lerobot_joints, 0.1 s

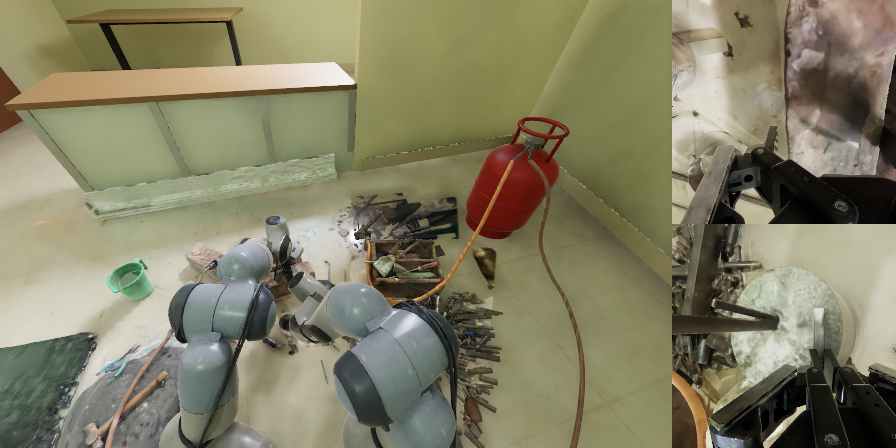R joints 3 -3 23 -148 -25 117 29, 328 -149 112, -19 -53 -83, -29 83 -47, 9. L joints -18 25 10 -109 -7 133 66, 615 113 99, -2 0 -100, 94 33 -2, 88. Camera -85 -66 1115, 70 -4 -71, -7 -100 -1
{"right_j1.pos": 2.8, "right_j2.pos": -3.0, "right_j3.pos": 23.3, "right_j4.pos": -147.8, "right_j5.pos": -25.3, "right_j6.pos": 117.5, "right_j7.pos": 29.0, "right_grip.pos": 10, "left_j1.pos": -18.0, "left_j2.pos": 25.3, "left_j3.pos": 10.0, "left_j4.pos": -109.0, "left_j5.pos": -6.7, "left_j6.pos": 132.5, "left_j7.pos": 66.1, "left_grip.pos": 100}

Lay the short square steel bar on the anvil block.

{"right_j1.pos": 2.8, "right_j2.pos": -3.0, "right_j3.pos": 23.3, "right_j4.pos": -147.8, "right_j5.pos": -25.3, "right_j6.pos": 117.5, "right_j7.pos": 29.0, "right_grip.pos": 0, "left_j1.pos": -17.8, "left_j2.pos": 25.9, "left_j3.pos": 9.7, "left_j4.pos": -109.7, "left_j5.pos": -7.3, "left_j6.pos": 135.5, "left_j7.pos": 66.2, "left_grip.pos": 100}
